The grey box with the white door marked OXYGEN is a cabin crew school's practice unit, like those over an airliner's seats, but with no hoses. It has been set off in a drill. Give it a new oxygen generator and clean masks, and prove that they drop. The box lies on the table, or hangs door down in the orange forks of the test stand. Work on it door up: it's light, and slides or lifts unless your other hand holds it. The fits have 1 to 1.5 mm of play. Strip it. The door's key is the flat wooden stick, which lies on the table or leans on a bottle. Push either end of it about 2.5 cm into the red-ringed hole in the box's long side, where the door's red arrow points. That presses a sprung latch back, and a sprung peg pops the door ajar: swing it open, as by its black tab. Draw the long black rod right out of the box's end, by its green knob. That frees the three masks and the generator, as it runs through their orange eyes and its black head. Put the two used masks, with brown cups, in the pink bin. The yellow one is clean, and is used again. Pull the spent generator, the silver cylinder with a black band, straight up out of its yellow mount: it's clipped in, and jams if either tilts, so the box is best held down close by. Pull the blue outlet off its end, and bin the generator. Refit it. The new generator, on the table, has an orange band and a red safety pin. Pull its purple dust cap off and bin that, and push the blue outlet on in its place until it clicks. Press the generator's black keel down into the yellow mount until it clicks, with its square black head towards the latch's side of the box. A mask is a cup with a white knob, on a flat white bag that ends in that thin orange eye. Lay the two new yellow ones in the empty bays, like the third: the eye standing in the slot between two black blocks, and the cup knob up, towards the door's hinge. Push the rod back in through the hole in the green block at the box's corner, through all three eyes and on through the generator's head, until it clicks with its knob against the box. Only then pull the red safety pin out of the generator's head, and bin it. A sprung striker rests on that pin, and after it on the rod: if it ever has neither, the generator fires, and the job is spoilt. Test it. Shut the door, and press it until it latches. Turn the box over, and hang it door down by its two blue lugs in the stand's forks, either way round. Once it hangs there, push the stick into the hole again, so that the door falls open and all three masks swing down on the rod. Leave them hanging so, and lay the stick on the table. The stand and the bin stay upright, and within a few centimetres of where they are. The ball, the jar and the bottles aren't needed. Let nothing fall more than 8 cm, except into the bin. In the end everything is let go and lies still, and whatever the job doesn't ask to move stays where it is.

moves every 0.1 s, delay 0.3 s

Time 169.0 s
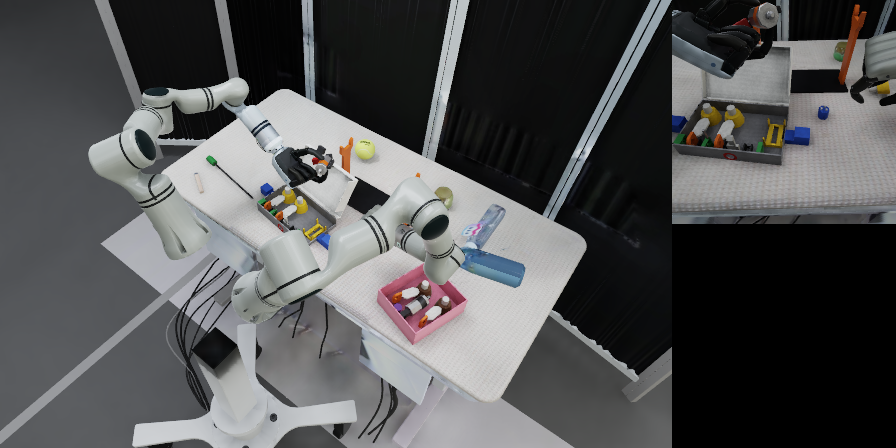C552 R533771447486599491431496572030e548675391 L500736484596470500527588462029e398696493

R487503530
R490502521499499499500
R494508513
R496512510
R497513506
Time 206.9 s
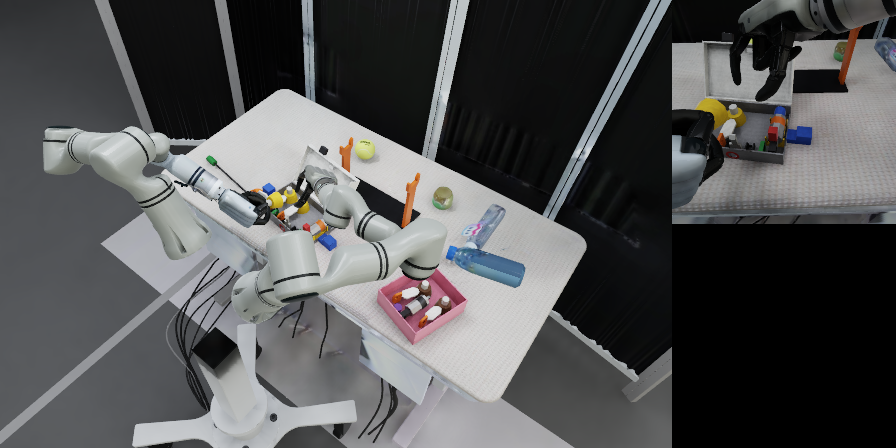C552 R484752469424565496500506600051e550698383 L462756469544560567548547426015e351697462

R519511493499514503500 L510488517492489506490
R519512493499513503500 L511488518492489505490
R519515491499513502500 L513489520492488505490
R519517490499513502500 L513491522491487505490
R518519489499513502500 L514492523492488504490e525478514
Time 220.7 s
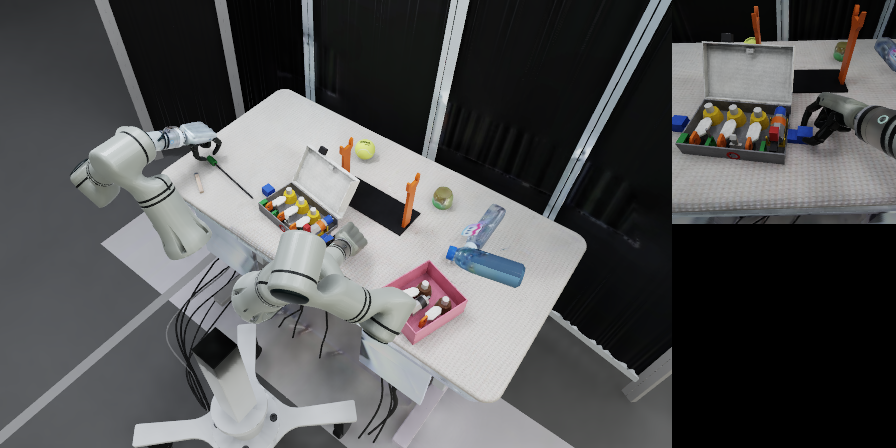C552 R504788460431557544560512579027e535729365 L405786546530594481570492570026e361721454

L501507499
L501506500
L501503500
hold
hold
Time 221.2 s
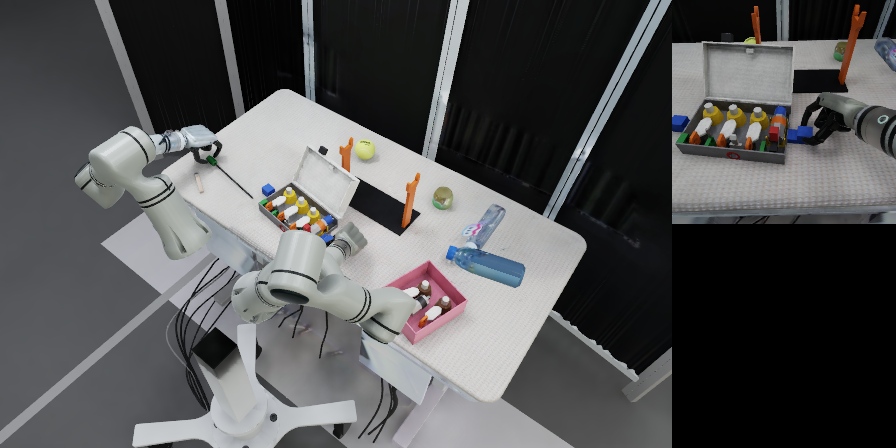C552 R505788460431557544560512579027e535729365 L404789546530594481570492570026e363722454

hold
L500500500500499500470
L500500500500499500470
L500501500500500501486
L500502499500500501486
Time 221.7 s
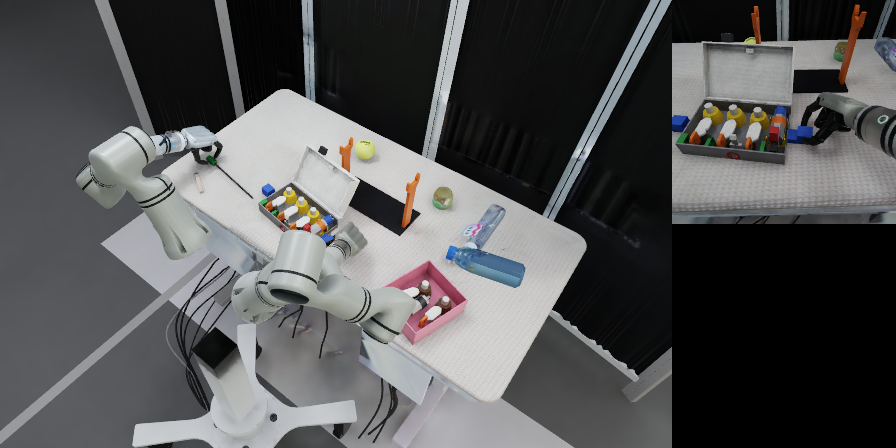C552 R505788460431557544560512579027e535729365 L405790546530593481570491571023e364723454

L500501499500500500486
hold
hold
hold
hold
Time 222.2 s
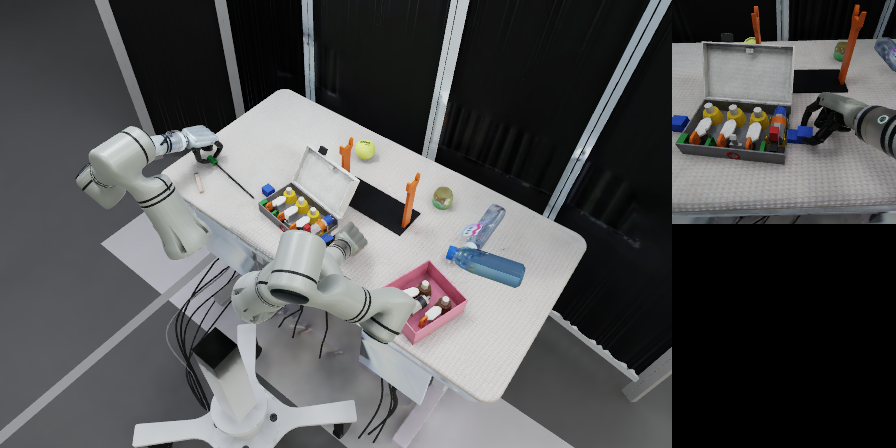C552 R505788460431557544560512579027e535729365 L405790546530593481570491571019e364723454

L504497496
L508494493499500499490
L509494492
L506495494
L505496495499501500490
L505496496
L504496496
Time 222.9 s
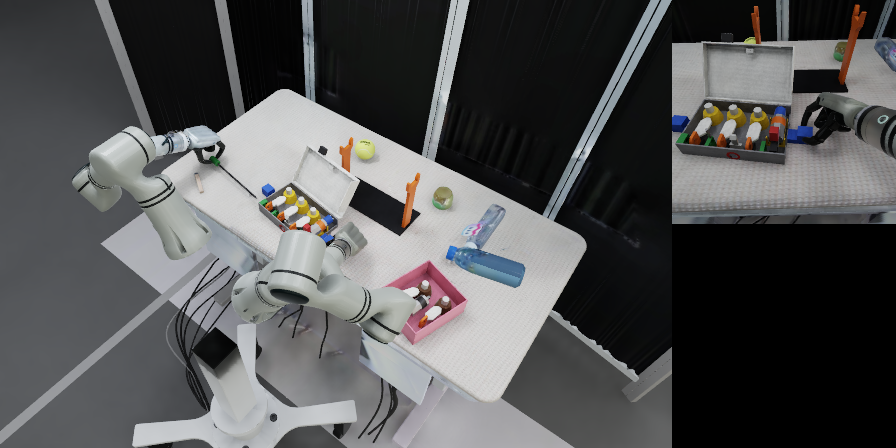C552 R505788460431557544560512579027e535729365 L408788544532593480570491571019e362722452

L505496496
L504497496500500500490
L503498498
hold
hold
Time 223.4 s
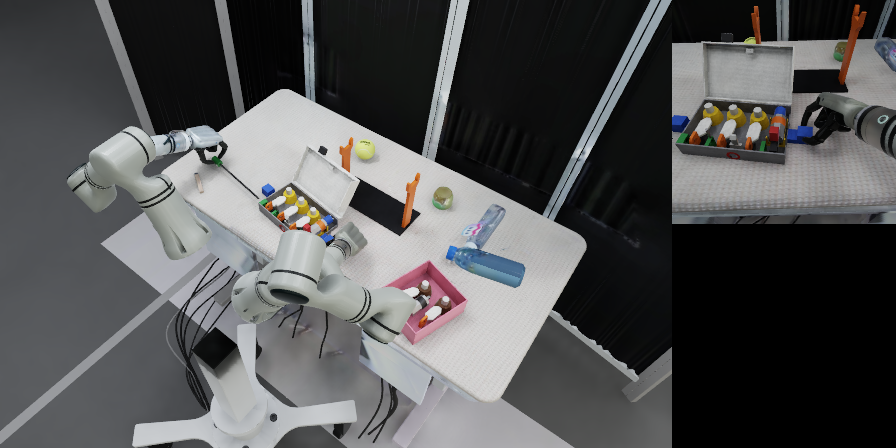C552 R505788460431557544560512579027e535729365 L411786541532592479570491571019e360721451

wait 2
L502500495
L504500491499499499490
L505500490
L504500492
L504500494
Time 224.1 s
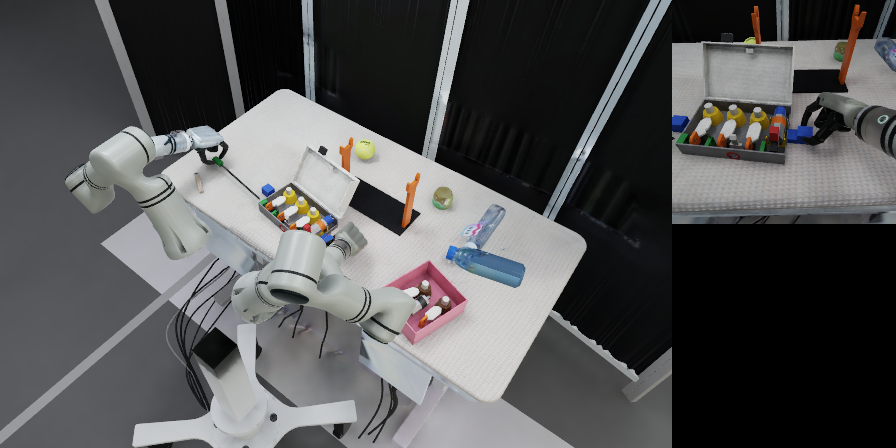C552 R505788460431557544560512579027e535729365 L411786540532592479570491571019e359721450

L504501495
L505501495
L506500494
L504500496
L501500498
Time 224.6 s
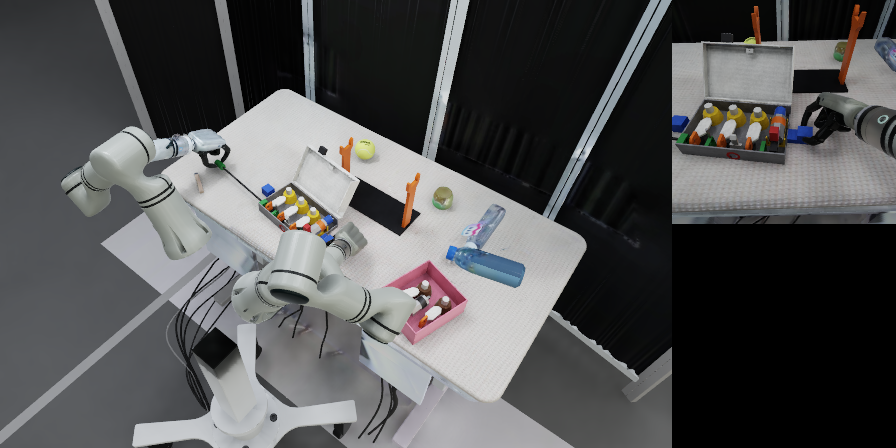C552 R505788460431557544560512579027e535729365 L414786536533592479570491571019e358720447

hold
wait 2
L511500489
L521500479
L517500483
L515501484
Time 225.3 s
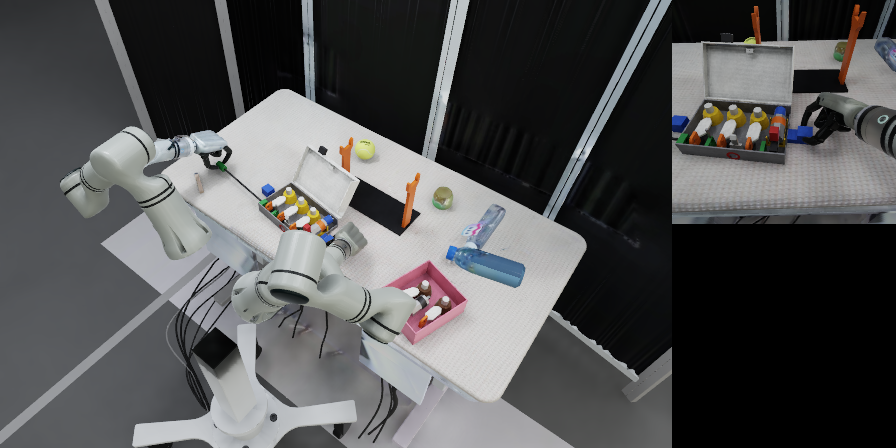C552 R505788460431557544560512579027e535729365 L416786535533592479569491572019e357720446

L518501479
L515500483
L514500484
L520500479
L516501483
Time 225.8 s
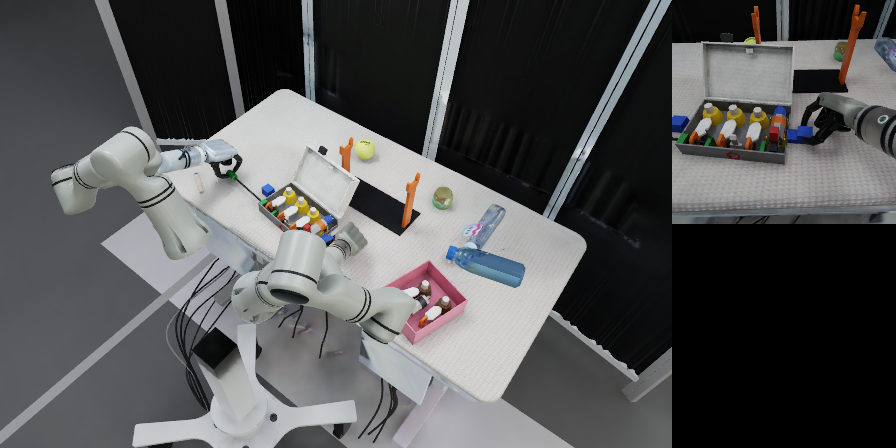C552 R505788460431557544560512579027e535729365 L426786524534592478569491572019e353715446

L515501484
L519500480
L517500482
L517501482
L520500480
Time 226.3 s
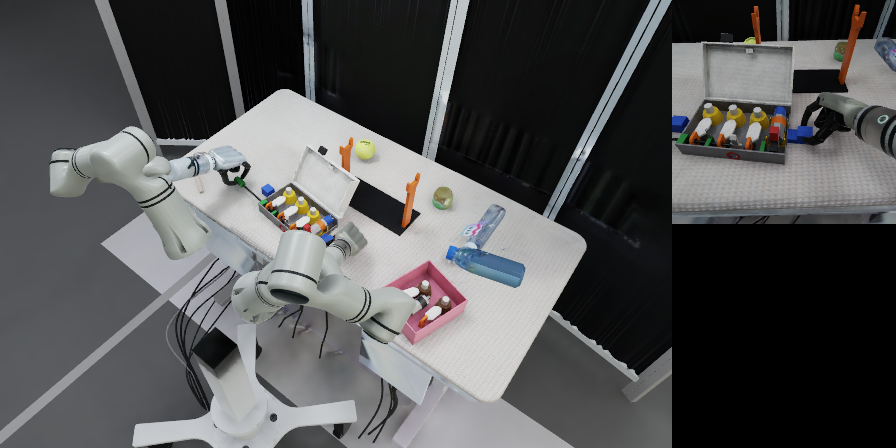C552 R505788460431557544560512579027e535729365 L433786516533592480569491572019e352710453

L519500481
L513501487
L512500488
L514500486
L512500489
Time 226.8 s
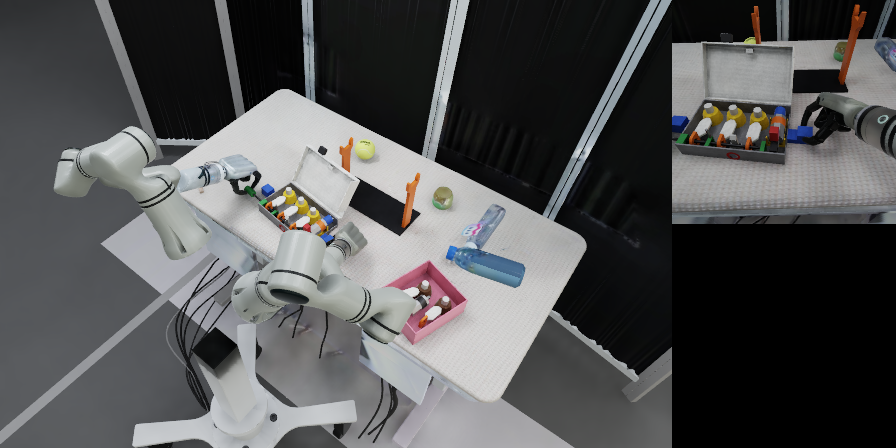C552 R505788460431557544560512579027e535729365 L442786507533592479569491572019e355712455

L510500490
L506500494
L506500495
L507500494
L507500493
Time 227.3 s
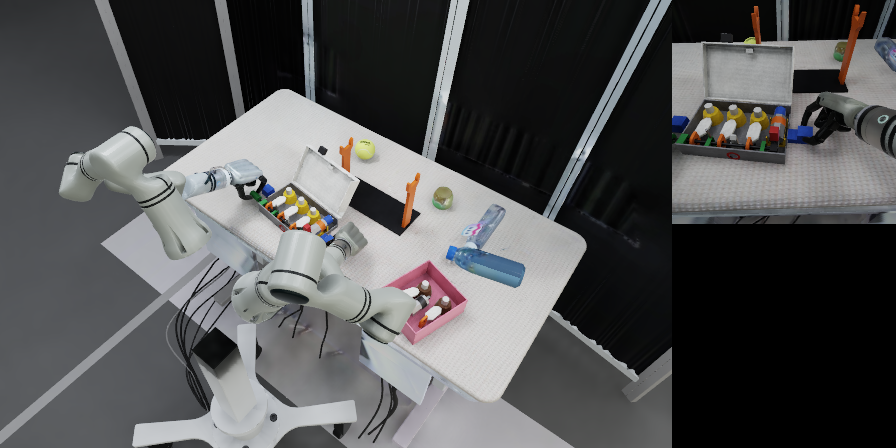C552 R505788460431557544560512579027e535729365 L446786503533592479569491572019e357715455

L507500494
L507500494
L505500495
L503500497
L503500498
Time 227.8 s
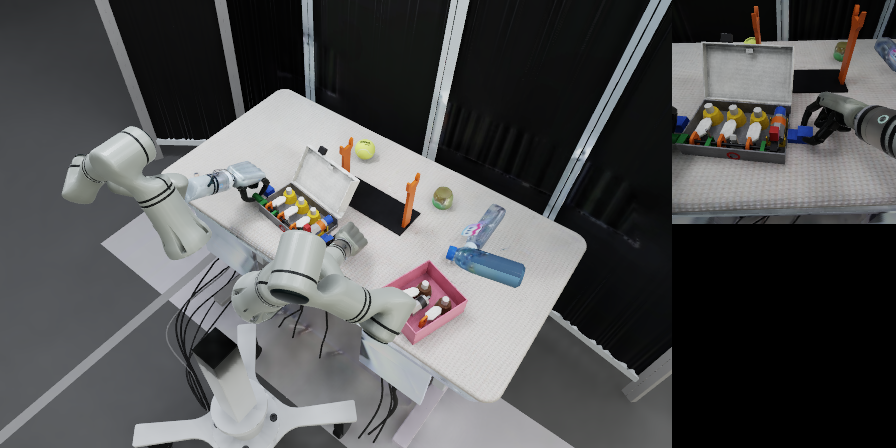C552 R505788460431557544560512579027e535729365 L448786500533592479569491572019e358717455

L503500498
L503500498
L503500498
L503500498
L502500498
L502500498
L502500499
L502500499
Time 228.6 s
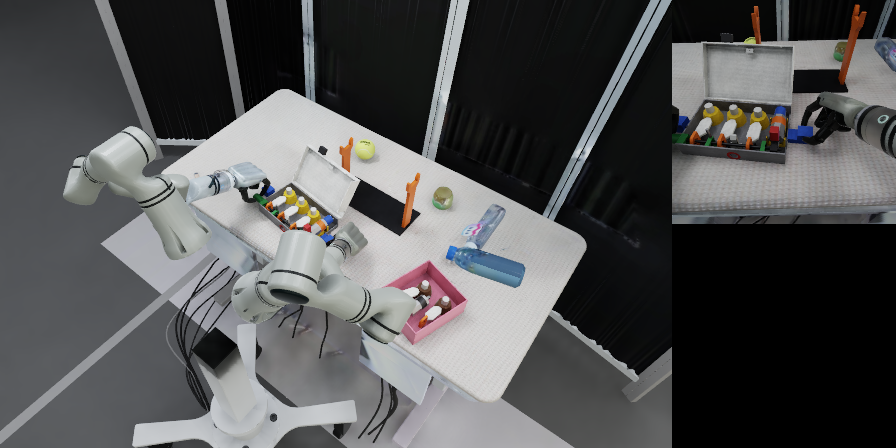C552 R505788460431557544560512579027e535729365 L449786500533592480569491572019e359718454

L502500498
L502500498
L502500498
L501500498
L501500498
L501500499
R500500500500500500523 L501500499500500500519
R500500500500500500523 L501500499500500500519
R500500500500500500518 L501500498500501500515
R502500500501500500505 L499500501500500500505
L498500502
R502500500 L497500503
R503500500 L497500503
R503500500 L497500503
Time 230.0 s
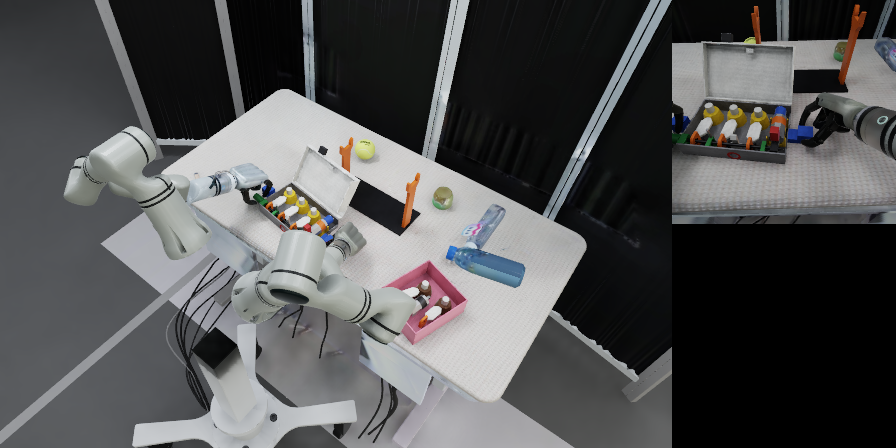C552 R504788460430556544559512580037e535728365 L450786498533592478570491571026e359717455

R503500500 L497500503
R511480495 L493479508
R520459489500500499500 L489457512501501501500
R514466494501493497500 L495465510503508501500
R501483500502485495500 L501486505504515502500
R492490503502481495500 L505497501504519502500
R491491503502481495500 L506498502505519502500
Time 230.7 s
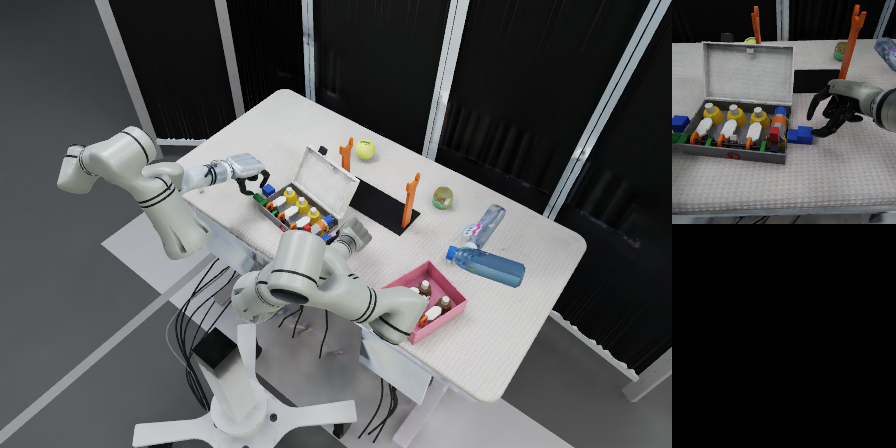C552 R507780458429556543559512580037e539724363 L449777500533592478570491571026e356712458

R492493504502482495500 L506499500505519503500
R492494504502482495500 L507499500505519502500
R491493504502481495500 L507499501505518502500
R491492504502481495500 L506501501505518502500
R491491505503482495500 L508500500504518501500
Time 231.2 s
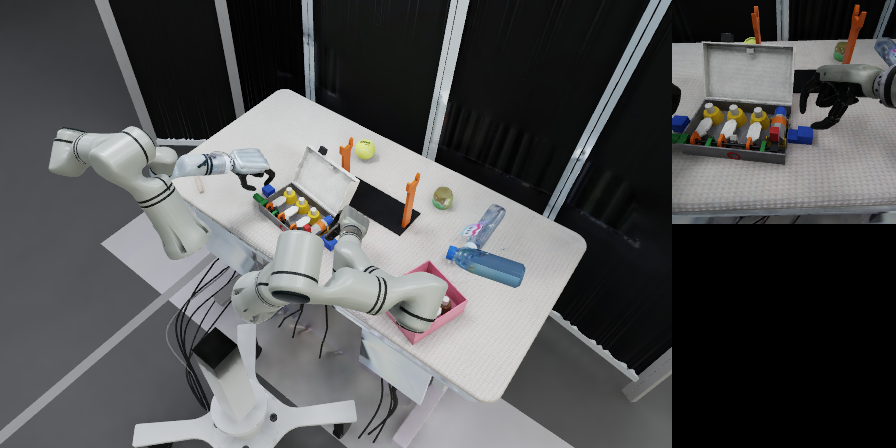C552 R504774459424561521530505595037e549711363 L452773500522594475590490542026e353703462

R491491505503482495500 L508500500504518501500
R491491505502481495500 L508499499503518501500
R491491506502481495500 L509498499503518501500
R491491505503482495500 L509498499504518501500
R491492505503482496500 L509499499503518501500
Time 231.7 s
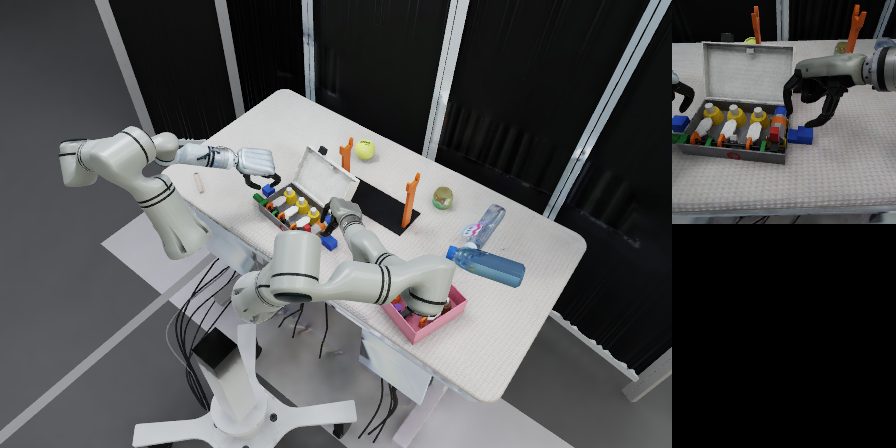C552 R499771460426567497497501600037e552702367 L456773500511597477599490509026e356709461

R491492505503481495500 L509499499503518501500
R490491505503481495500 L509498500504519501500
R488491504502481496500 L510498499503519502500
R489492505502482496500 L510499499503518502500
R489492505503481495500 L509499500504518501500e526498520
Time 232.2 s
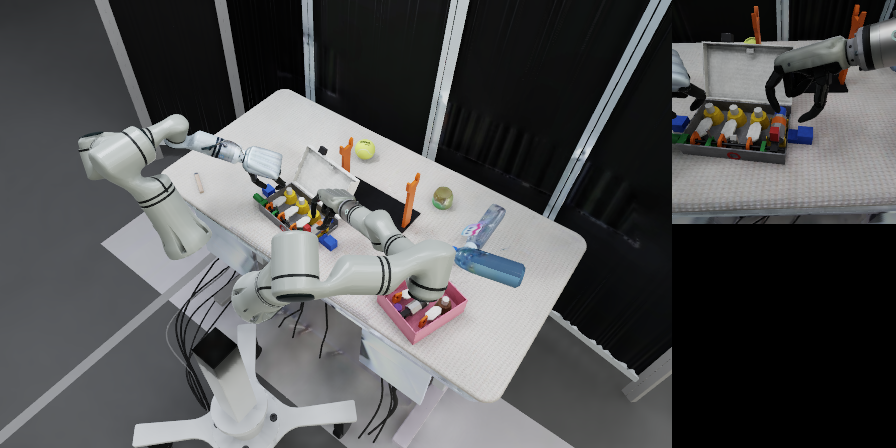C552 R495768462436574477465499594037e552699373 L460773499502598481596493475026e364711470

R488492505503481495500 L508499500504518501500
R491499503502488497500 L506504499502512501500
R494506502501494499500 L504508499501506501500
R498510501500497499500 L502510500500503500500
R498507502500497500500 L501509500500503500500
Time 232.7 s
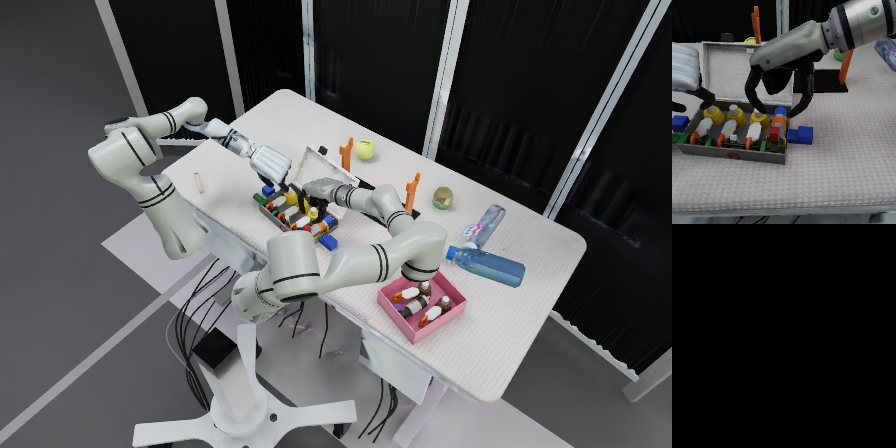C552 R490765464452579462437499578038e550699383 L465773498494599488584498445026e376710480

R498506502501497500500 L500508500
R498505502 L501508500501502501500
R498505502501498499500 L501508500501503501500
R500506502 L501507500
R499503502 L500504500
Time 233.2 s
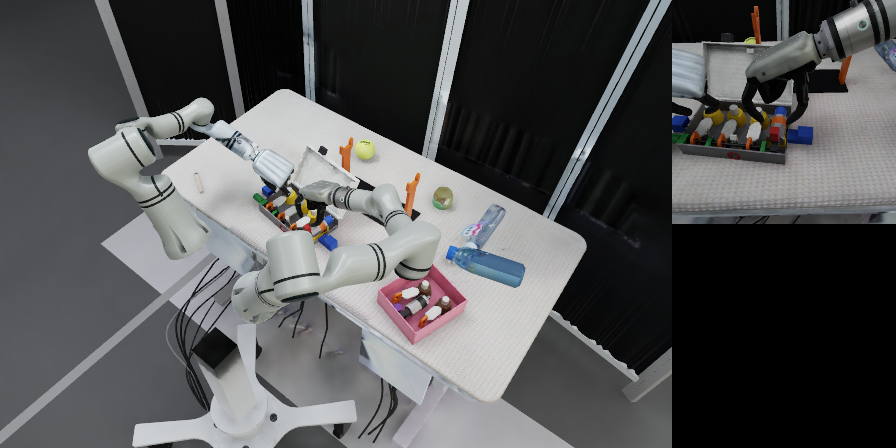C552 R490769464455580459433500574038e548702385 L466777498494599489580499440026e381711482

L500502500
R500499502
R500499502
L499502501
L499502501
